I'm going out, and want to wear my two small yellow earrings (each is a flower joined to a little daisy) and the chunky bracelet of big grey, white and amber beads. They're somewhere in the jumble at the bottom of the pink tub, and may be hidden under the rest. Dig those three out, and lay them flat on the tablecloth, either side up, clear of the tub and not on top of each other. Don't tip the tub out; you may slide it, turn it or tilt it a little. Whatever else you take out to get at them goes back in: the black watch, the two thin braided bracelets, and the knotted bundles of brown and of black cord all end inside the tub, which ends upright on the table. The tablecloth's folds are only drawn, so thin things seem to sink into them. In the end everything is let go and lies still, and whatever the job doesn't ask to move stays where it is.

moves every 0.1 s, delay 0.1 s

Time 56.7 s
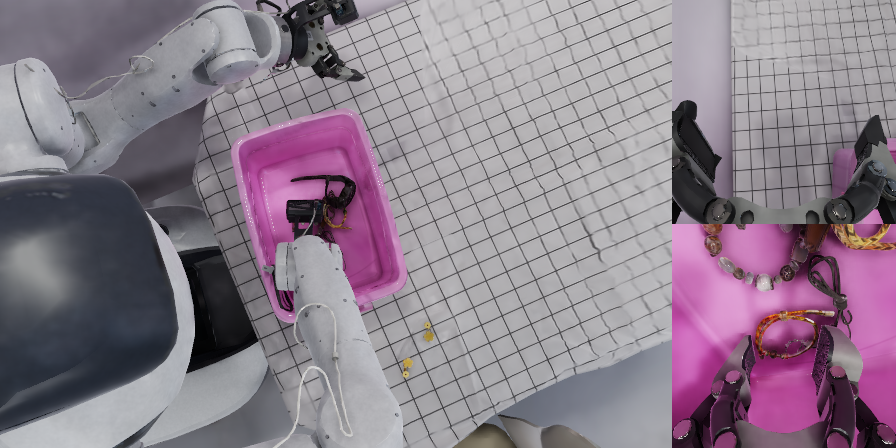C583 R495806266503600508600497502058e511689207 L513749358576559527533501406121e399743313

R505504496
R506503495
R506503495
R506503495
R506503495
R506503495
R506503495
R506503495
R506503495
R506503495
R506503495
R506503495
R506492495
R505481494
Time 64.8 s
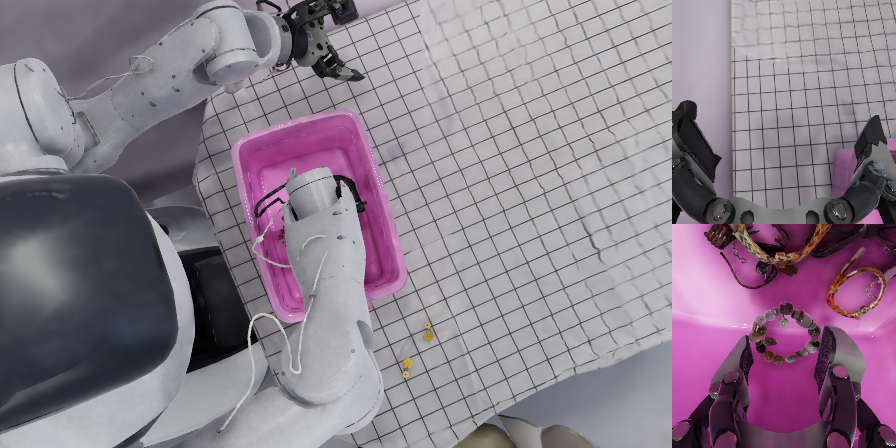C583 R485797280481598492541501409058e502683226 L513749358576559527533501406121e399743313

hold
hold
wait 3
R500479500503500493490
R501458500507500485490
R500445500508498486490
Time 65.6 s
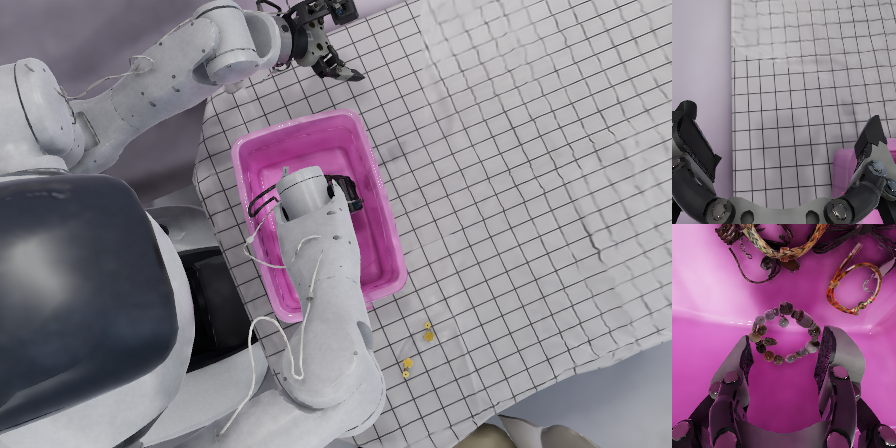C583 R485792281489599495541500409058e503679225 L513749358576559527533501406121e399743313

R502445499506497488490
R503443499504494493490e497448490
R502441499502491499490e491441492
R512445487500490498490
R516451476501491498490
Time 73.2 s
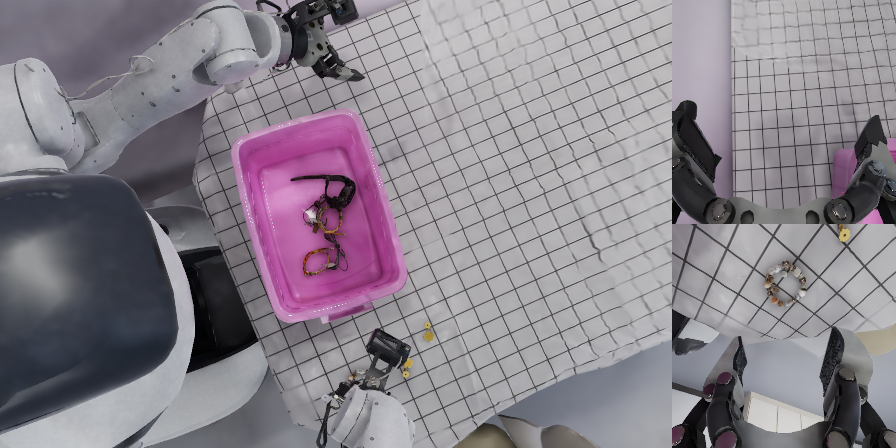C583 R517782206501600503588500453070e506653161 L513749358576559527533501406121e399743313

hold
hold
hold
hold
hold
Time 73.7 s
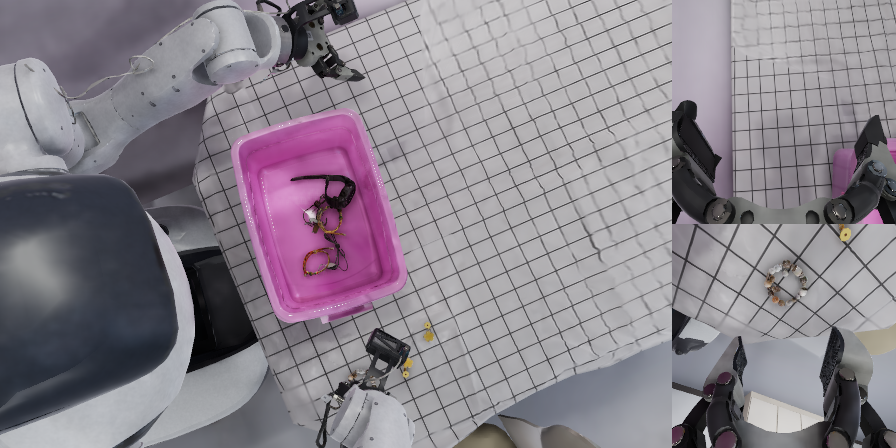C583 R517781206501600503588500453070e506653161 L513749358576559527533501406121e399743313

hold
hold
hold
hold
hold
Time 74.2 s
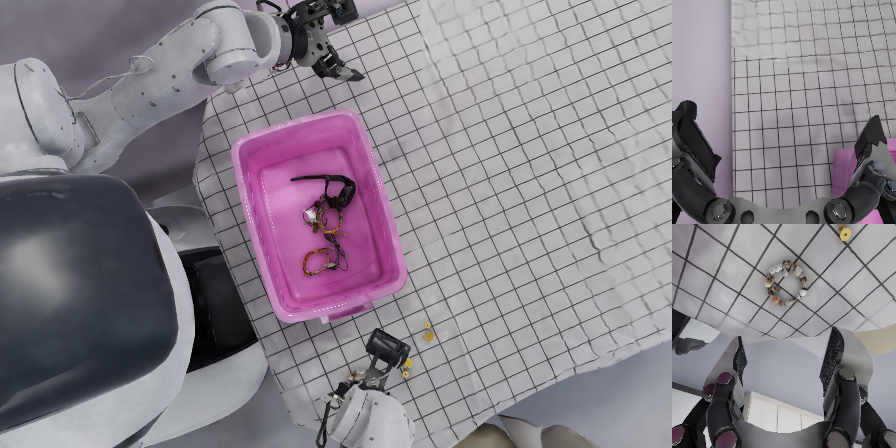C583 R517781206501600503588500453070e506653161 L513749358576559527533501406121e399743313

hold
hold
hold
hold
hold
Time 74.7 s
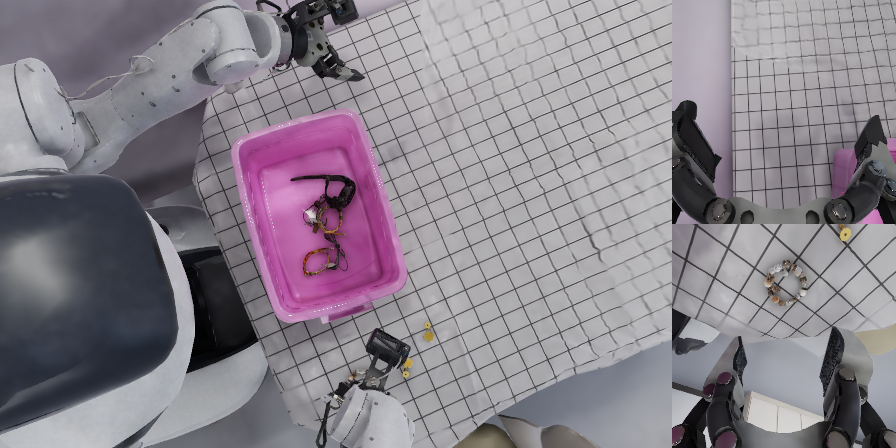C583 R517781206501600503588500453070e506653161 L513749358576559527533501406121e399743313

done
